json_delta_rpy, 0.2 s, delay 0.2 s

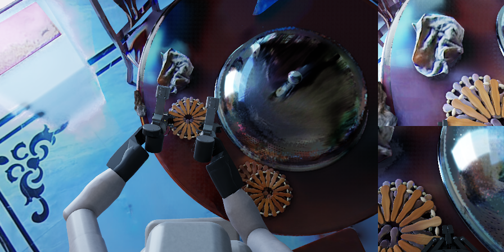R 541 -91 45, 62 -17 -77, -25 -97 1, 0. L 586 90 45, 63 -13 -77, -23 -97 -2, 0. Camera 78 7 1272, 35 -1 -94, -4 -100 -1

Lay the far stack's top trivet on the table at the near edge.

{"right": {"position": {"x": -35.1, "y": -7.5, "z": -1.2}, "rotation": {"roll": 0.0, "pitch": -0.2, "yaw": 3.0}}, "left": {"position": {"x": -44.6, "y": -5.9, "z": -1.8}, "rotation": {"roll": -0.5, "pitch": 0.1, "yaw": 2.6}}}
